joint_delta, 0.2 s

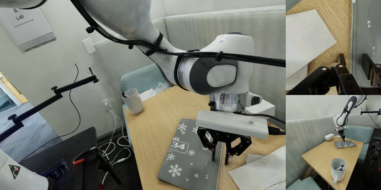R joints -8 52 -1 -97 -11 131 -44, 538 -115 17, -37 -12 -92, -66 73 17, 30. Camera 375 -363 472, 11 87 -48, 87 -32 -37

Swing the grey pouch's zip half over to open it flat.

R501504499503500502501497
